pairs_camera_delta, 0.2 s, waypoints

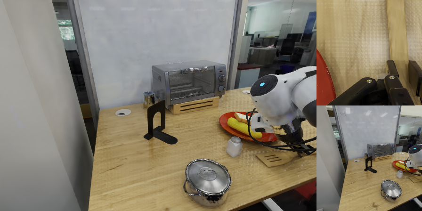R 503 165 557, 65 64 41, 16 41 -90, 20. Camera 414, -3 -91 -42

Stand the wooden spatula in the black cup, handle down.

position x=+2 y=-37 z=-8 rotation rx=-0.1 ry=-0.7 rz=+2.8 grip=-20
